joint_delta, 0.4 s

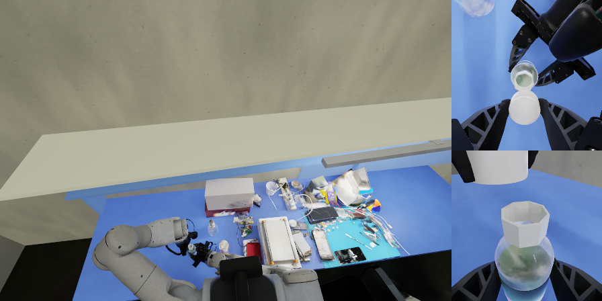R joints -75 -84 18 -78 21 14 -13, 319 245 31, 50 74 -45, 83 -56 0, 43. L joints -43 -48 79 -118 -61 29 -22, 313 263 134, 0 0 -100, -99 -13 0, 32. Camera -72 34 1288, 69 -5 -73, -11 -99 -4

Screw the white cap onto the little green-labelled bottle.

R500501500500500500500483 L522490476503484512512483
